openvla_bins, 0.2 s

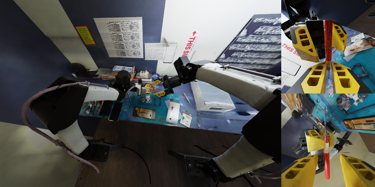R 83 -24 452, -87 34 36, 39 92 9, 46. L 71 -31 483, 100 8 -1, -7 98 17, 7. Camera 554, -5 -53 -85

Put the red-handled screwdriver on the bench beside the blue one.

126 129 129 128 127 128 127 128 128 128 128 128 128 0
